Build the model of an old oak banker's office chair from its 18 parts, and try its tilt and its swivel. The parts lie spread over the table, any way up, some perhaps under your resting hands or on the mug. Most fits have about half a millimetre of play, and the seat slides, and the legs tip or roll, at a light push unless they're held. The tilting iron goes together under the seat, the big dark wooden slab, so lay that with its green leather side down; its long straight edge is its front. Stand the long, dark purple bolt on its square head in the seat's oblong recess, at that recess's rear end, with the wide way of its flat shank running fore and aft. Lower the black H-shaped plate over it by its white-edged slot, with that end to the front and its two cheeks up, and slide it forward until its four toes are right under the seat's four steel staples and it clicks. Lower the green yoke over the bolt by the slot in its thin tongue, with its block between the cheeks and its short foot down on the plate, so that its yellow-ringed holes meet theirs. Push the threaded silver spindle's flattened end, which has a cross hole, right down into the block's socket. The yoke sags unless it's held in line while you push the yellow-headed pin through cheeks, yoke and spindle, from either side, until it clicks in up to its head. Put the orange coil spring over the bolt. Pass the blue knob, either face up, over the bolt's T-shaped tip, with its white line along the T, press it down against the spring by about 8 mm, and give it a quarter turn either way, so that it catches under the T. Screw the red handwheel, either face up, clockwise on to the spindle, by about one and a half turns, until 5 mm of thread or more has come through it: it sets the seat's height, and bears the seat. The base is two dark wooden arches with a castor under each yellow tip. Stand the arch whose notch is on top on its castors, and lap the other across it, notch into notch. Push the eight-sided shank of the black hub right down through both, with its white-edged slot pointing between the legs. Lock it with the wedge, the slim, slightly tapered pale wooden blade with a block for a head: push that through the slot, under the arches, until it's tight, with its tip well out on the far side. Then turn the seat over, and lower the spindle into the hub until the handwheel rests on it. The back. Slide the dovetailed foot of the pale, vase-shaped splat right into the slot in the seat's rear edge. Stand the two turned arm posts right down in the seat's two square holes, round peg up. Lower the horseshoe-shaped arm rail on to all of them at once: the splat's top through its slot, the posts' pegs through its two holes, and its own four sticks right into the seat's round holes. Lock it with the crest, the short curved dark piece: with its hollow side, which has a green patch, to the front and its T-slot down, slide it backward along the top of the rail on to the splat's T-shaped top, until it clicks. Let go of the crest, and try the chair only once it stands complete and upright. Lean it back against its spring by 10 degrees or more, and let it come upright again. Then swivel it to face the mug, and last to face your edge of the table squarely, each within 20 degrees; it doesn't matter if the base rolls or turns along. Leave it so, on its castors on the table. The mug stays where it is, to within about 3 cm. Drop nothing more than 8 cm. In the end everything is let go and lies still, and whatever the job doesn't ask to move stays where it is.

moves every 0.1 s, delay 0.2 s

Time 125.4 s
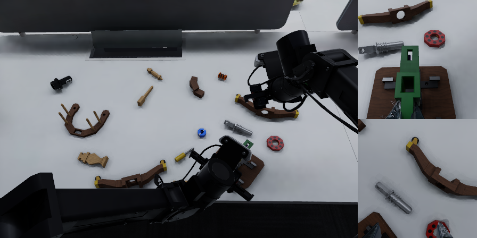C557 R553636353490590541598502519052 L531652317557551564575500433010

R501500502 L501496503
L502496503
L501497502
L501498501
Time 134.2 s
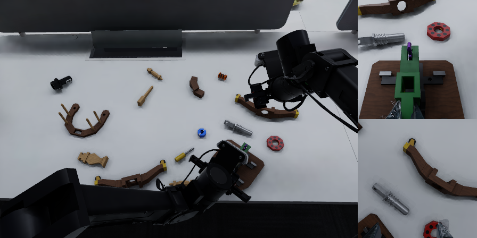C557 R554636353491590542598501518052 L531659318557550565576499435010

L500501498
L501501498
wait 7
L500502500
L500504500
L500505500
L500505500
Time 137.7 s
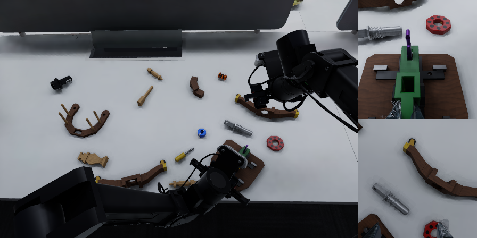C557 R554636353491590542598501518052 L532664317557550565575499434010

L499501500500500501514
L499501500500500501514
L500501500500500500511
hold
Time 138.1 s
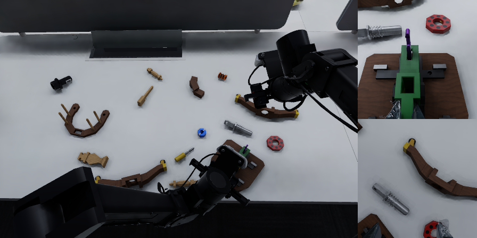C557 R554636353491590542598501518052 L532664317557550565575499434016

L501498501
L501498501
L501498501
L495493494
L488489488
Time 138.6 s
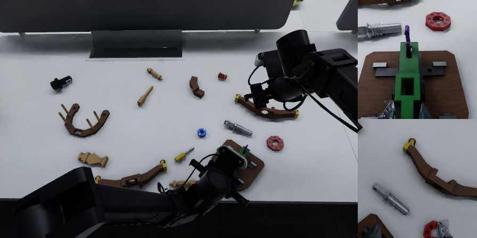C557 R554636353491590542598501518052 L532664317557551564575500434022

L486487486
L486490488
R500511498500494501482 L490497493
R499521496500489503482 L495500498
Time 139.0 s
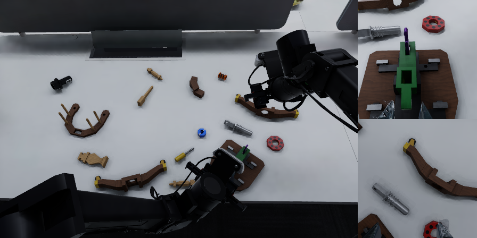C557 R554636353491590542598501518052 L529660313559549564574499433022

R497533493503473508489 L497502501
R494536493508460512500 L497502501
R492536494515454514500 L498501501
R490533495521454515500 L498501501
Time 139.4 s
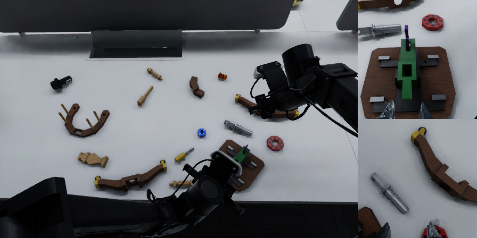C557 R555646351478590539593507537035 L527659311559549564574499433022

R490531495523461513500 L498501501
R491527495524469512500 L498501501
R492519497518479508500 L498501501
R494514498513487506500 L498501501
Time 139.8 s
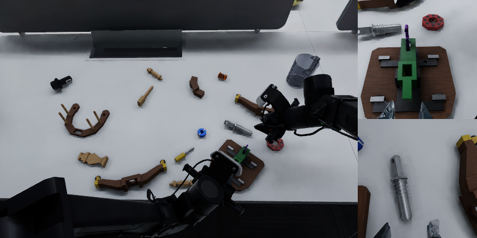C557 R554660348445575537562508578035 L527659311558550564574499433022

R495506499507493503500
R496501499503496503500
R497498499501498502500
R497498498
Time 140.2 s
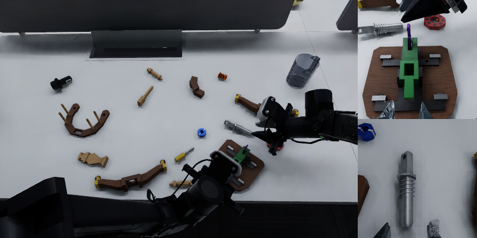C557 R553666348435567537550500586035 L527659311558550565575500434022

R497499498
R497499498
R497499498
R497499497
R497499497
R497499498
R498499498
R498499498
R498499498
R492504500
R488508502
R488509503
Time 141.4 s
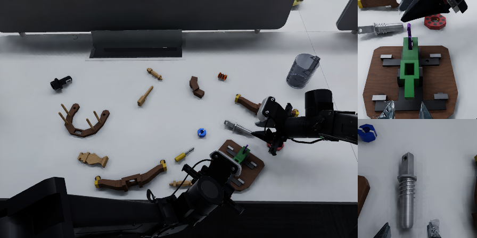C557 R552666348435566538550499587035 L527659311558550565575500434022

R491508503
R493508504
R494508503
R496506502
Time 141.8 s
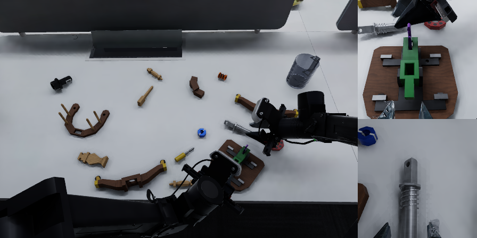C557 R549668349433565537549500587035 L527659311558550565575500434022

R496505502
R496507502
R495507503
R496506502
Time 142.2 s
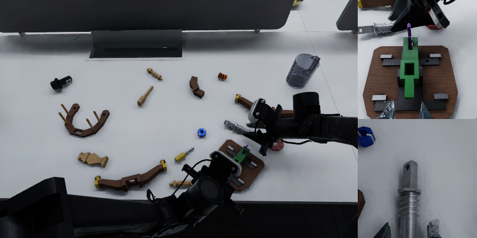C557 R547670350433565537549500587035 L527659311558550565575500434022

R498504502
R500502501
hold
hold
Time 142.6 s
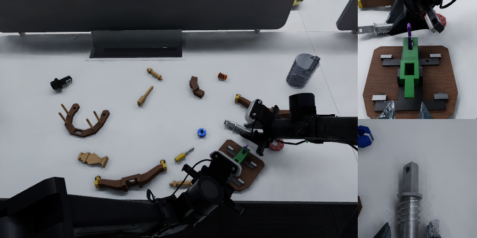C557 R545672350433565537549500587035 L527659311558550565575500434022

R500502501
R500502501
R500502501
hold
R500501500499500499466
R500501500499500499466
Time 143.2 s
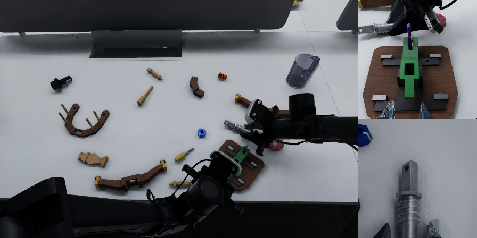C557 R545672350434565537549500587035 L527659311558550565575500434022

R500501499499500499479
R500501499500500500485
R500502499500500500486
R500501499500500500485
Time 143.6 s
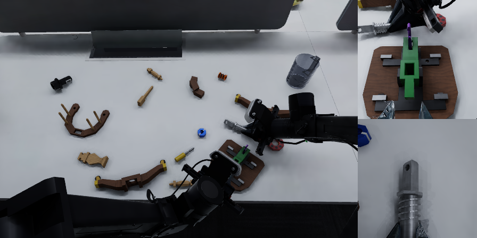C557 R545672351434565537549500587016 L527659311558550565575500434022

hold
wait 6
R500492499 L490498501
R500483499 L481495502
R498472497504494492490 L465490503
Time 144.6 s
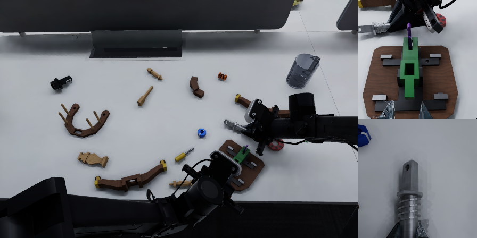C557 R545672350434565537549500587016 L526659311557550565575500434022

R497464496511488484490 L453488504500502499500
R492463487517479473490 L447487504502505498500
R491466480521473466490 L448487504504507497500
R490469476523468462490 L458488502505508496500
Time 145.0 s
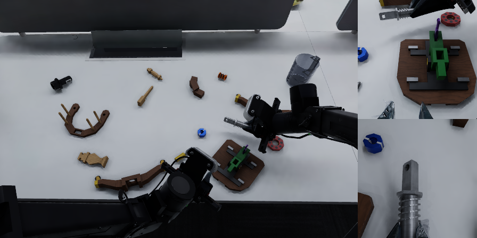C557 R544662348439571536540488591016 L511655313557549566576498435022

R491471476524467460490 L467488502506507496500
R491474475524466460490 L479491500505506498500
R491476476523466460490 L486493500503504499500
R493479475522466460490 L494496499502503499500
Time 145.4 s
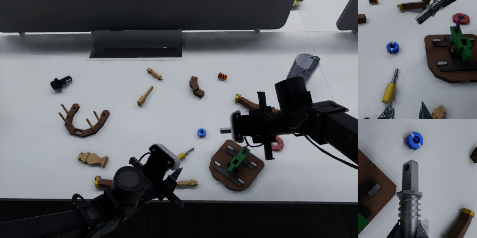C557 R540651339459583539488453588016 L494651314562543565573499431022

R493480476522466459490 L499500498
R493481477522467459490 L502501497
R493483478522468459490 L503499498
R494486481521471460490 L503499499
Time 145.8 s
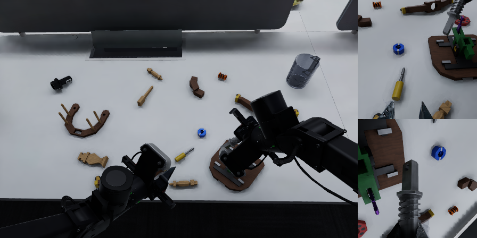C557 R535643328480584550431452554016 L490650314564542565572500430022

R495489483520473462490 L503499499
R497494489518478467490 L503499499
R499496493516483473490 L503499499
R500499499513489481490 L503499499
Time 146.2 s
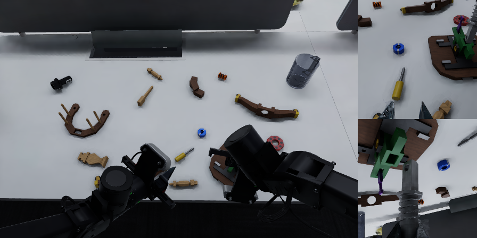C557 R531640319495576565402484511016 L490650314564542565572500430022

R501502502510493486490 L503499498
R501499504507497493490 L502500499
R501496505505499497490
R501494505504501499490
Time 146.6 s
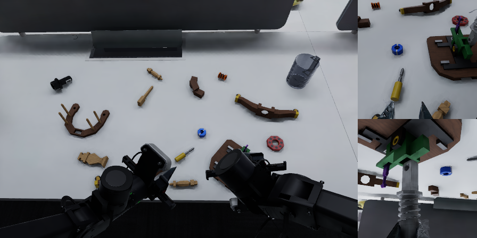C557 R531643317500568573400506494016 L491650314564541564571500429022

R501494504503501499490
R502494504503502499490
R502494503503502499490
R502494503503501499490
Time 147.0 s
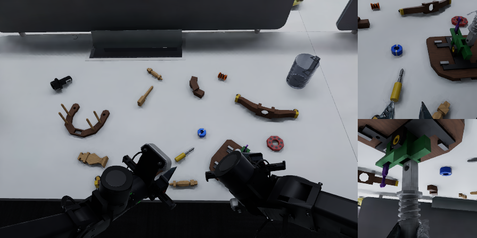C557 R531643317499567574400507493016 L491650314565541564571500429022

R501494503
R501494504
R502494504502502500490
R502495503
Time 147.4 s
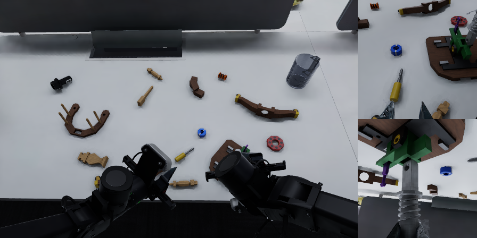C557 R531643317500567574401507493016 L491650314565541564570500429022

R501495503
R501495503
R501495503
R501495503
R502496504504501500490
R504499505505501500490
R503499504504501500490
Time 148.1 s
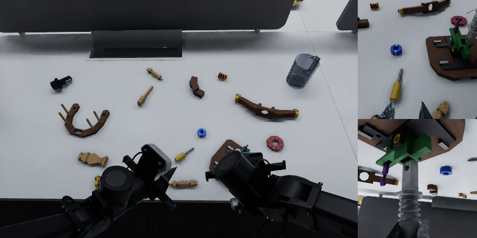C557 R531642317500567575401507493016 L491650314565541564570500429022

R502498503
R501497502
R501497502
R501498501
